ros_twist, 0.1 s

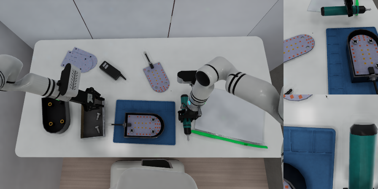R 284 -165 59, -25 3 -97, 6 -100 -4, 32. L 331 188 149, 0 -58 -82, -100 1 0, 21. Camera 157 -2 852, 28 4 -96, 2 -100 -3

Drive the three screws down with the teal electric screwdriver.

right_twist: {linear: {x: -0.002, y: -0.019, z: -0.027}, angular: {x: -0.17, y: 0.09, z: -0.08}}
right_gripper: {position: 0.000}
left_twist: {linear: {x: 0.000, y: 0.000, z: 0.000}, angular: {x: 0.00, y: 0.00, z: 0.00}}
left_gripper: {position: 0.021}
